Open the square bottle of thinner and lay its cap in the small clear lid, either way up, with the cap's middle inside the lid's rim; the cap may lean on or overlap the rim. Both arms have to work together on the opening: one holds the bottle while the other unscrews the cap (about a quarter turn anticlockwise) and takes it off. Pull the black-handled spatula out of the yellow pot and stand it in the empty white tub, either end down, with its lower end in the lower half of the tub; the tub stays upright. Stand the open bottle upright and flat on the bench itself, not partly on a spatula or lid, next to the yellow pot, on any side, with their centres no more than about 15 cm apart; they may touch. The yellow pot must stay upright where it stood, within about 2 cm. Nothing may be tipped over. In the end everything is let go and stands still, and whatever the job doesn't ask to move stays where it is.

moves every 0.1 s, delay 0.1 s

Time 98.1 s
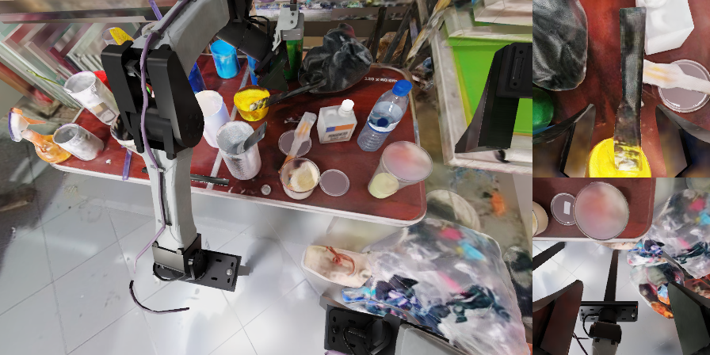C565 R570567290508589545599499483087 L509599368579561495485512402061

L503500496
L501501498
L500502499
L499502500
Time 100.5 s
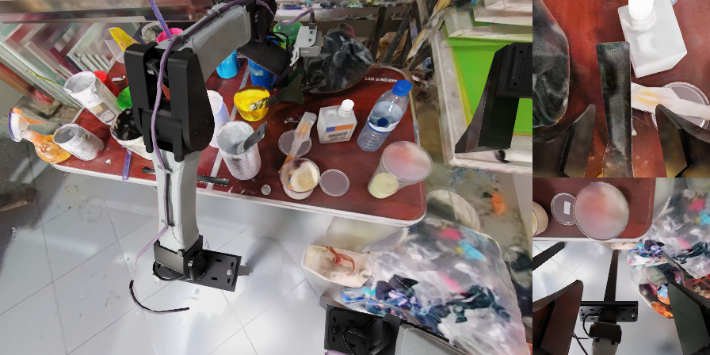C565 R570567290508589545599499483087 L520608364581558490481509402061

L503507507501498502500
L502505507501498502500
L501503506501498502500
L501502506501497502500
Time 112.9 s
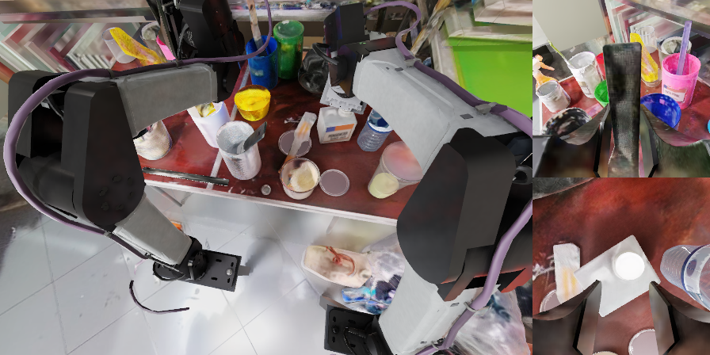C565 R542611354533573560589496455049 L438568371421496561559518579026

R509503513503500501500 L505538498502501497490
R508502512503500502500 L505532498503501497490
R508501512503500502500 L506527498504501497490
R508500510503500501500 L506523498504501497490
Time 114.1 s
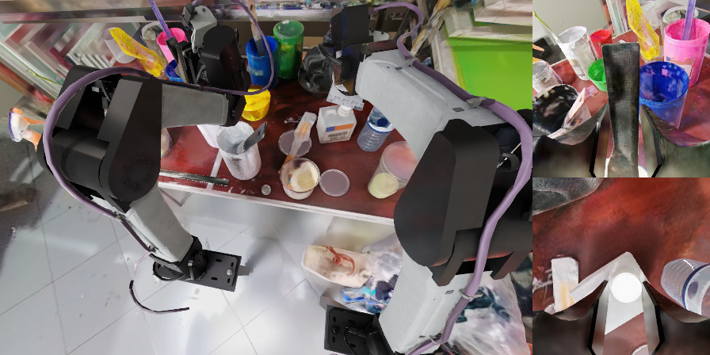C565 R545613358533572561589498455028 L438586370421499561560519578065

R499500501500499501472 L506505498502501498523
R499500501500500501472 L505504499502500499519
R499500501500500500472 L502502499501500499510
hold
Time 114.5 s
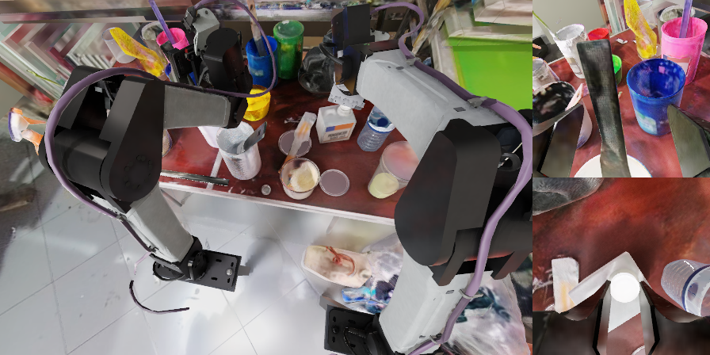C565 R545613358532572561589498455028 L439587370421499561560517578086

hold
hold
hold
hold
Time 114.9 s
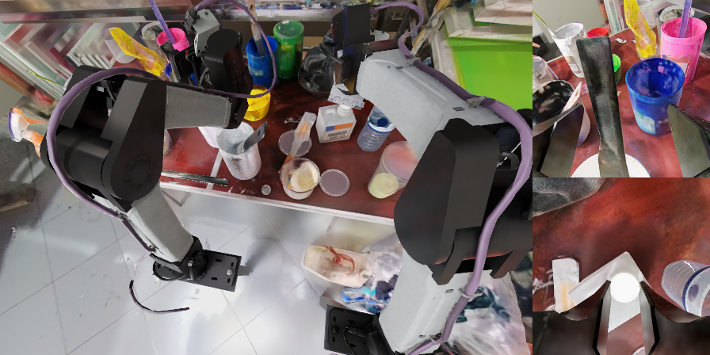C565 R545613358532572561589498455028 L439587370421499561560517578086

L508488496
L517477491499502500500
L519474491
R499492499 L518470493499510499500
R499483499 L514471496499515497500
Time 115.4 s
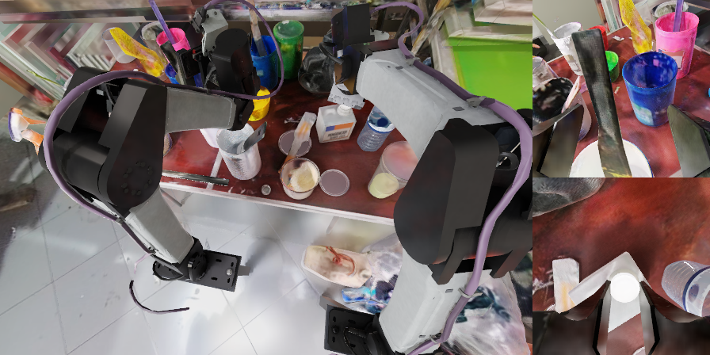C565 R545613358532572561589498455028 L445585368423500564563520575086

R495474499 L516476499497521497500
R491466498 L522484502495527497500
R484462498502499500490 L529495505492531498500
R478464496 L533501508491533499500
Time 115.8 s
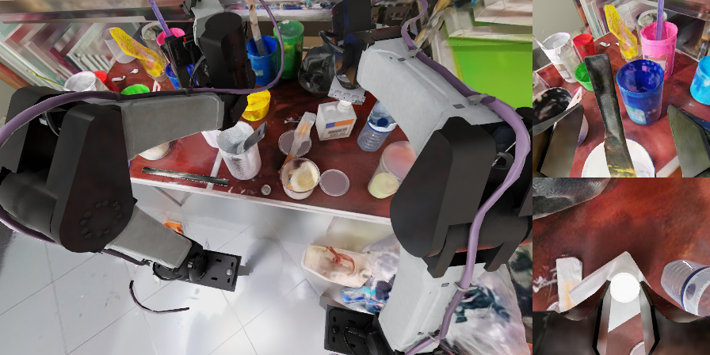C565 R543606360531573561590498456028 L449578367438505579578519560086

R475473494 L535501507491534498500
R477480493 L537500506492534497500
R485485493 L537497504493534497500
R493486494 L536496502494534496500
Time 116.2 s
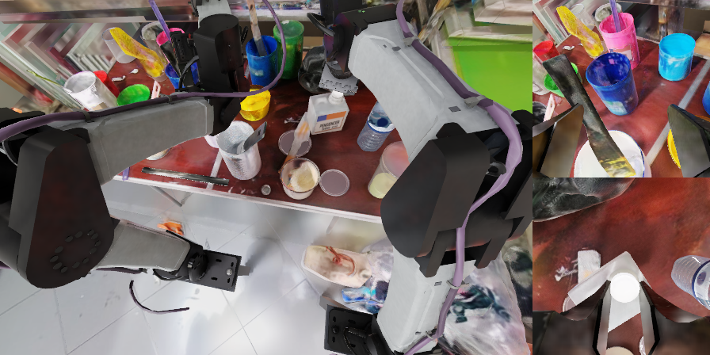C565 R536603359528574561591499459028 L457580369460512591591521537086

R498485496502503498490 L535496500494534496500
R500484497503502498490 L535495498494534496500
R500484498504502498490 L531493496495533496500
R500484498504502498490 L530492495495533496500
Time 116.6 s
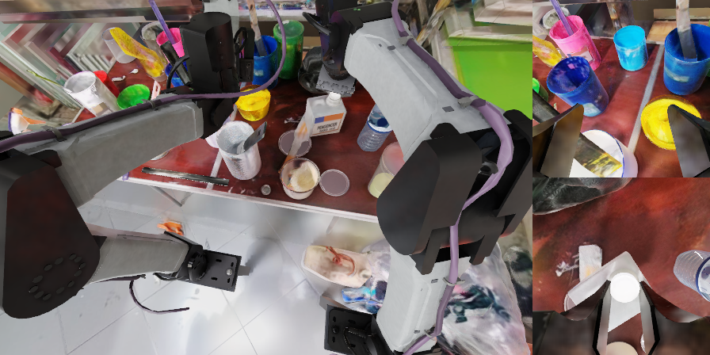C565 R536603358528575560591499458028 L467581369493521597598519503086

R500484498504502498490 L532492493497533496500
R500484498504502498490 L534492491498534496500
R500484498504502498490 L536493489499535497500
R500485498504502498490 L536494487500535497500
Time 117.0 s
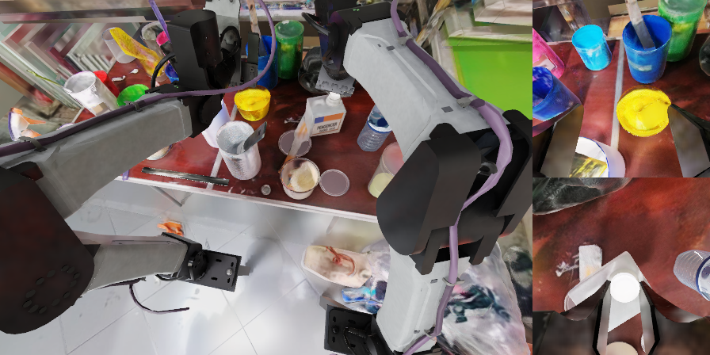C565 R535603358529575560591498458028 L474583368518526595597513478086

R502485499503502499490 L536497484501535498500
R502486499503501499490 L536498482502535498500
R503487499 L536500482502535498500
R502487499 L535500483503535498500
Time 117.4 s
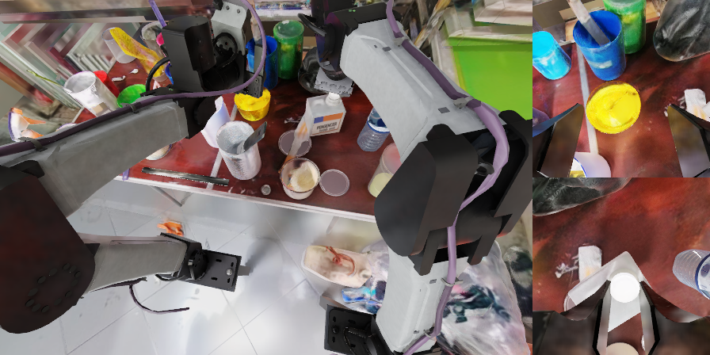C565 R535602358531573560590497457028 L485587363548529582585507448086

R501489499 L534503484503535497500
R501493500 L534508484503535498500
L533509484504535497500
R500503500 L532505484505534497500
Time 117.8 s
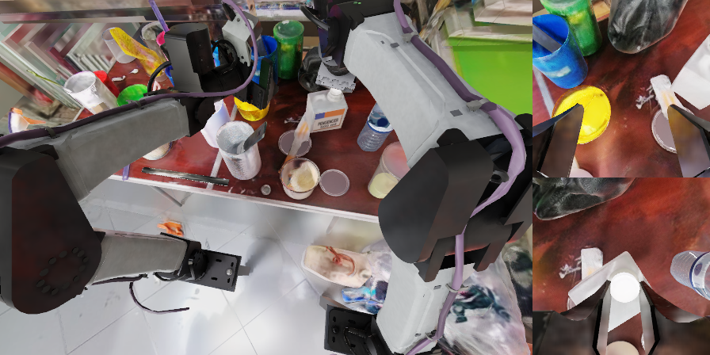C565 R535599358531572562590499456028 L494594359570532563566501425086

R500503500 L530502486506533496500
R500503500 L529500487506533495500
R500503500 L528496489508533495500
R500503501 L528491491509533494500
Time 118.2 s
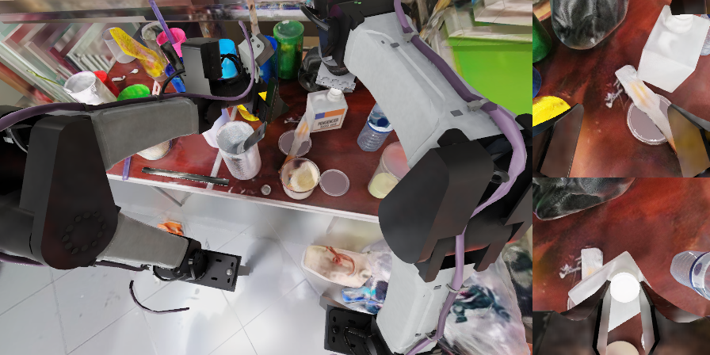C565 R535599358531572562590499456028 L502602354586532540544496410086

R500503500 L520484495510525494500
R500503500 L518487493508523495500
R500503501 L517491491506522495500
R500503500 L517494492505522496500
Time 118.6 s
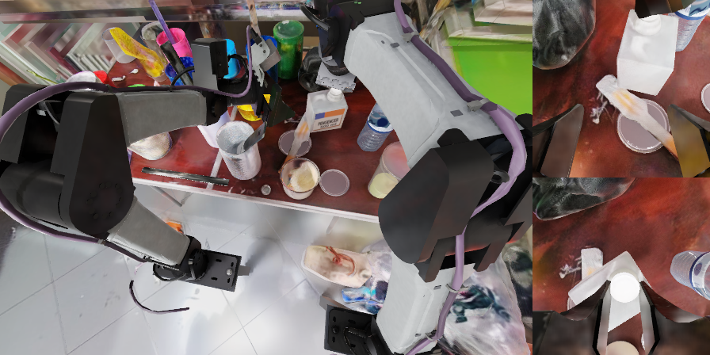C565 R535599358531572562590499456028 L507602353593528525527497404086

R500503500 L513495493504518496500
R500503500 L511494495503515497500
R500503500 L511492496503513497500
R500503500 L512492499503512497500
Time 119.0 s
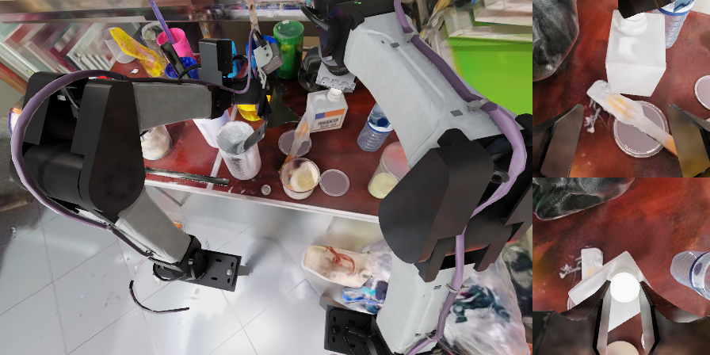C565 R535599358531572562590499456028 L509604353594528518519497402086

R500503500 L513494498502512497500
R500503500 L513495497501512497500
R500503500 L512495497501511497500
R500503500 L509493497501510496500
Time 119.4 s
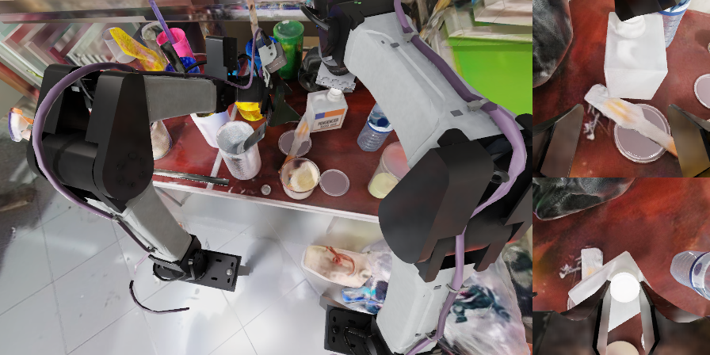C565 R535599358531572562590499456028 L511606353595528512514496401086

R500503500 L507491496502508496500
R500503500 L506489497502507496500
R499503500 L506488497503507496500
R499502500 L505489497503507497500
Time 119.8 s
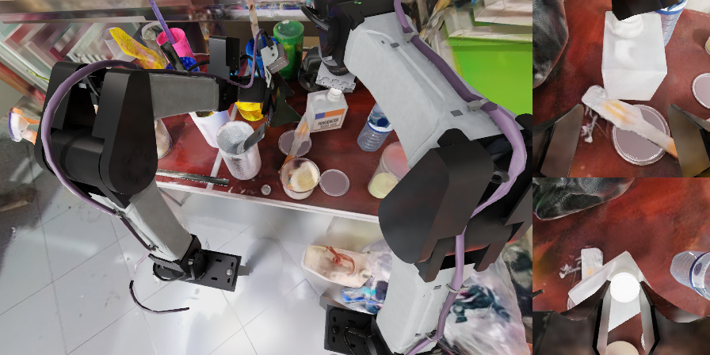C565 R535599358531572562590499456028 L512606353595528511513495401086

R500503500 L505489497503507497500
R500502500 L505491497502506497500
R500502500 L503495497501504498500
R499502500 L502499497
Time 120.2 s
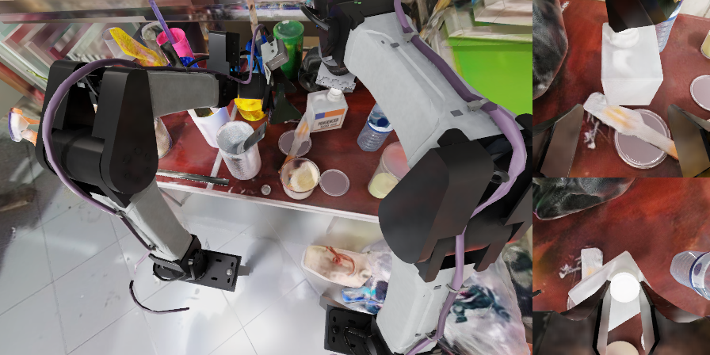C565 R535599358531572562590498457028 L513603352597525506507497400086

R500502500
R500502500
R500502500
R499502500
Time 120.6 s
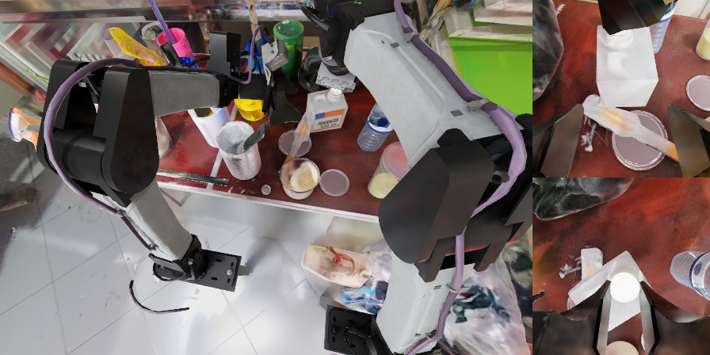C565 R535599358531572562590498457028 L513603352597525505506497400086

R499502500
R500502500
R500502500 L505501504500498500500
R500502500 L511503506500496500500
R499502500 L517504506500496500500
R500502500 L518504508501494500500
R500502500 L517504510501493500500
R500502500 L515505511501493501500
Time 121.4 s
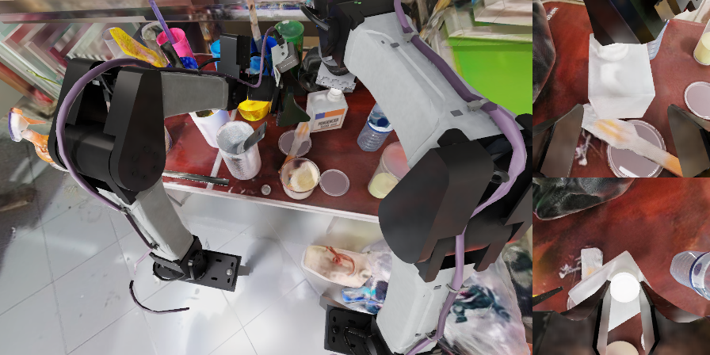C565 R535599358531572562590498457028 L520604351597524504505496400086

L515507510501493501500
L515507509501493501500
L514504510502494500500
L512502510503494500500
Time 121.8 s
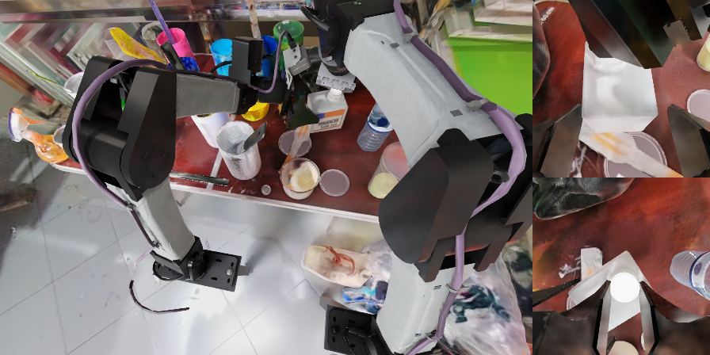C565 R535599358531572562590498457028 L526607350597525504505494400086

L508501511503494500500
L507499511503494499500
L504498510503495499500
L502497510503495499500
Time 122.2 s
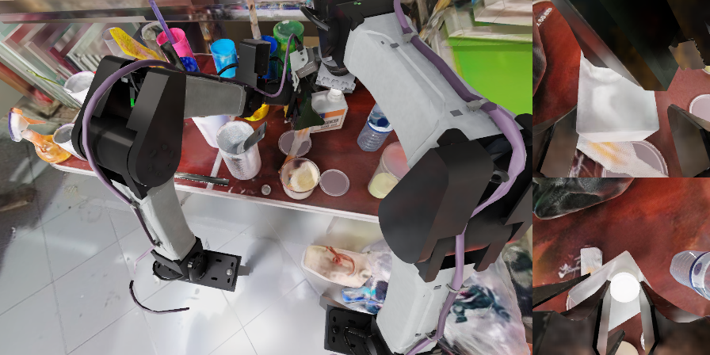C565 R535599358531572562590498457028 L528608350597525504506495400086

L500497510502495500500
L500497510502495500500
L500497510502495500500
L500498510502495500500
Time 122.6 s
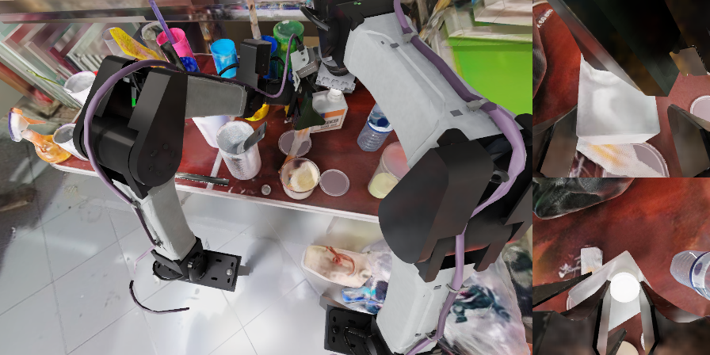C565 R535599358531572562590498457028 L528608351597525505506495400086

L500497509502495499460
L500498506502497499460
L500499504501498500460
L500499502501499500460
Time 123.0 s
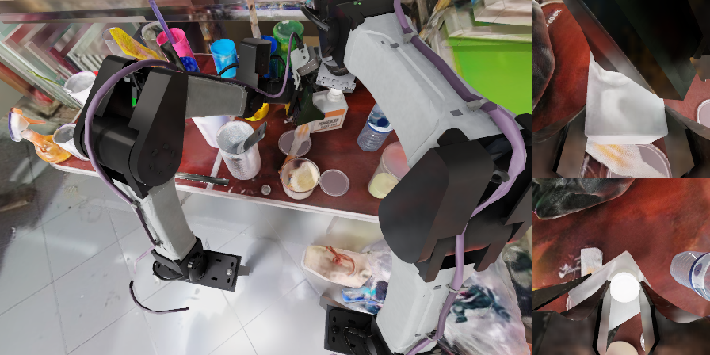C565 R535599358531572562590498457028 L528608352596525508509497400069

L500499501500499500460
L500499501500499500460
R499501500499493500490 L500499501500502500490
R499501500499485500490 L499499502500505500490
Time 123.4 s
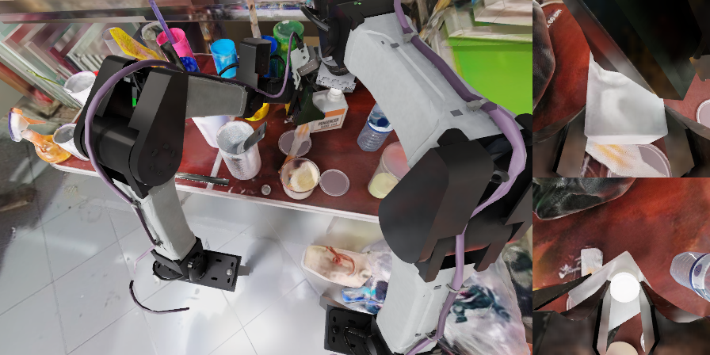C565 R535599358531572562590498457028 L528608353596525509510496401069

R497501500499478500490 L499499503500507500490
R495496498500473501490 L499495502501510499490
R494487496501470500490 L499487501504513497490
R492482494501468500490 L500482499505515496490
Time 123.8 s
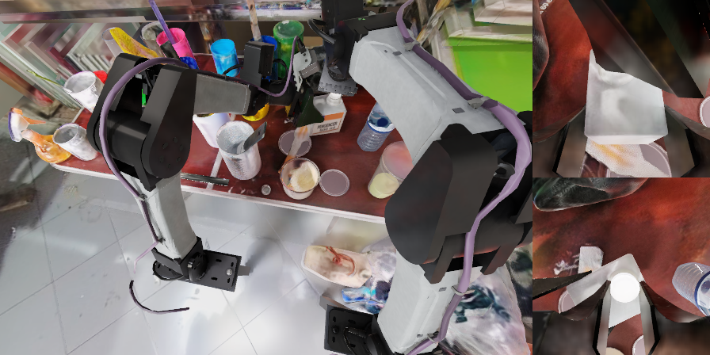C565 R536603360517573566597499476028 L529612354596529504506492400069

R489482494501466500490 L498482498505516496490
R486485493500465500490 L496486496505517496490
R484488491500464500490 L495489494504517496490
R482489489500463501490 L495490492503518495490
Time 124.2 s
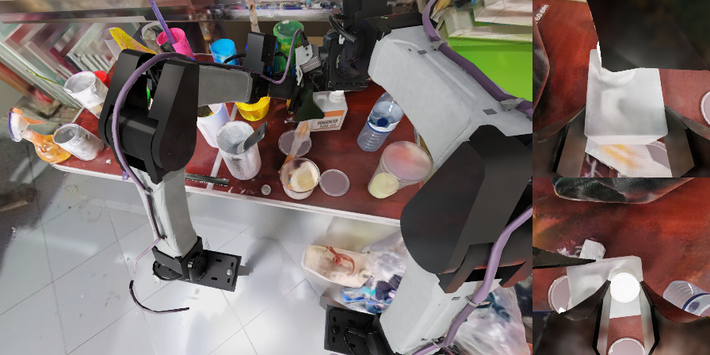C565 R536602361499573569600498503028 L529611356596529495496495400069

R482489487500463501490 L495490490503518495490
R481487486500463502490 L495489489503518494490
R481487486500463502490 L494489488502517494490
R483487485500463502490 L494489487501517494490
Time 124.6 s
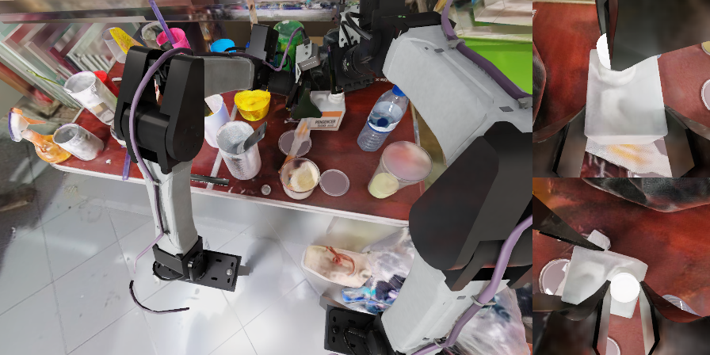C565 R535602360480573566595497532028 L529611356594530484484497401069

R483487484499462502490 L494489487500516494490
R483490485498462503490 L493490488499515495490
R485495489497467504490 L493494492496512496490
R488502491495473505490 L495492493492510496490
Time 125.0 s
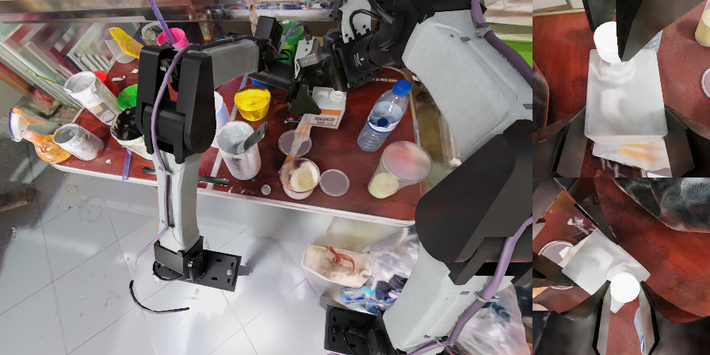C565 R532596360461570560581495558028 L530612359592532475473502404069

R491508490493481504490 L494487489491507495490
R496510488493489503490 L493482485492505494490
R497508485493493503490 L492480483492503493490
R496505485493495503490 L494479486493502492490
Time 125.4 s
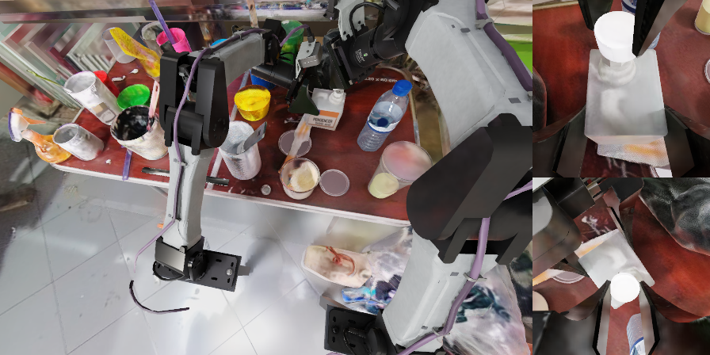C565 R532597360456571555575496565028 L530613359590533471470500405069

R496500485493496503490 L495479488494502492490
R497495486493496503490 L495478489494502492490
R497490490495496503490 L496479488494502492490
R497493491495497503490 L498479488494502492490
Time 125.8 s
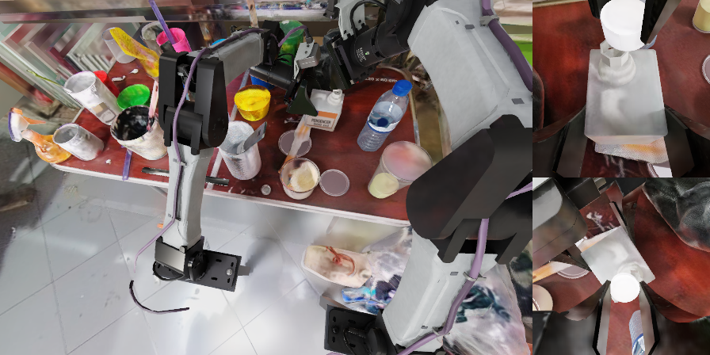C565 R531594359455571554575497566028 L528613359590532471470500405069

R497498491494497503490 L501479489495502493490
R498501491494497503490 L503481490496502494490
R498501493495497503490 L503483493497502495490
R498500492495497503490 L503486496499501496490
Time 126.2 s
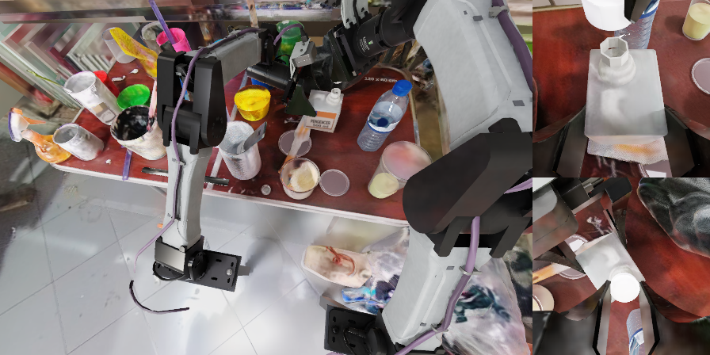C565 R531591359455571554575497567028 L528611356591527469469496405069

R498500493496497503490 L503488499
R498502493495497503490 L502491501
R498506491495497503490 L502493501
R498507492495497503490 L501496502
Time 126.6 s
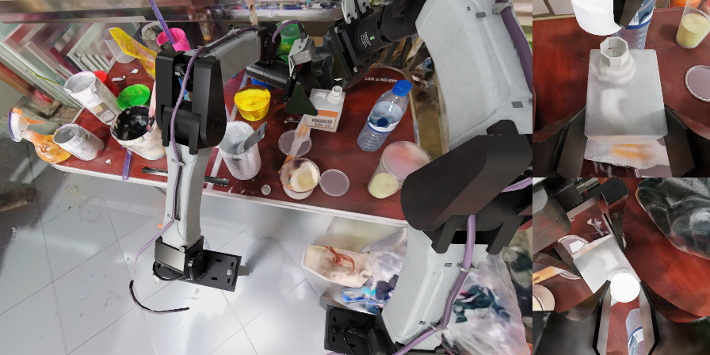C565 R531589360455570555574496567028 L528609356592525468468496405069

R498508491494497503490 L501499502
R498508491495497503490 L500501502
R499507493495498502490 L501502502
R499504495497499501490 L501502502
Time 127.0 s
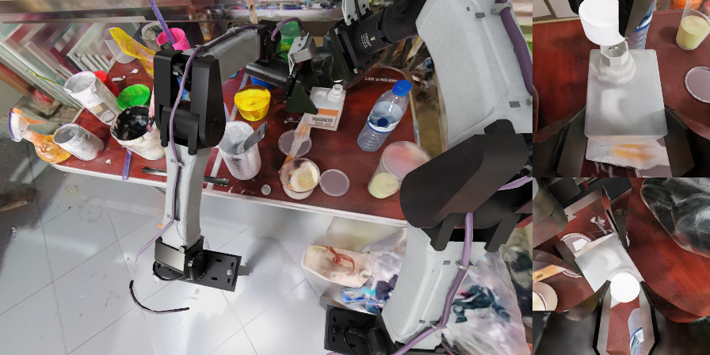C565 R531590358453571552573499568028 L528608356592525468468496405069

R499503497 L500502502
L500502502
L500502501
hold
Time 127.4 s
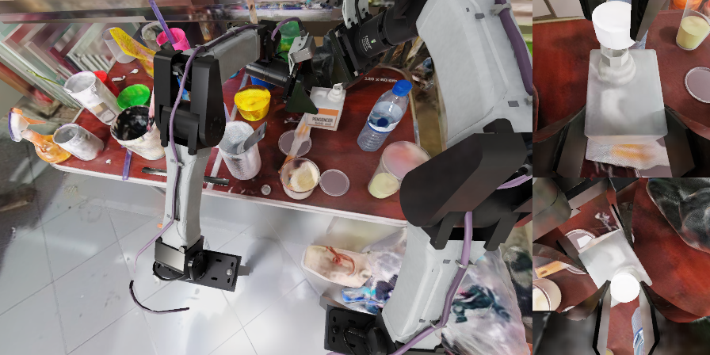C565 R531591357452572550573501568028 L528608356592525468468496405069

hold
hold
hold
R503504493502508500490 L488501511499493504490
R506509484503516500490 L477501521498485507490
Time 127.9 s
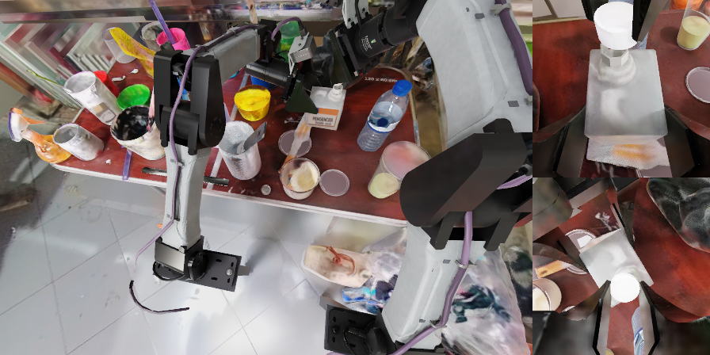C565 R531593357452572550573502568028 L528608356592525469469496405069

R507504485504516500490 L478501519499486507490
R509491485509519498490 L475494522501485504490
R509490486511521498490 L478488523505486503490
R508496475509522498490 L476497519503486505490
